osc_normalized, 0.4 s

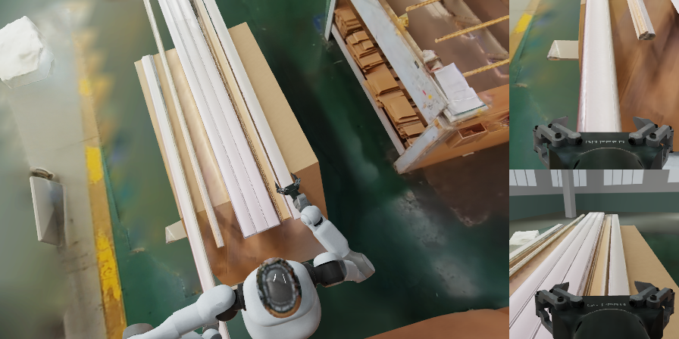R 535 -209 243, 94 17 -31, 18 -98 0, 102. L 50 363 48, 63 4 -77, 6 -100 0, 101. Camera -1 15 1750, 38 -5 -92, -28 -96 -6

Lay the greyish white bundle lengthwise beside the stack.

[0.000, 0.000, 0.000, 0.000, 0.000, 0.000, -1.00, 0.021, -0.003, -0.130, 0.015, -0.014, -0.006, -0.99]
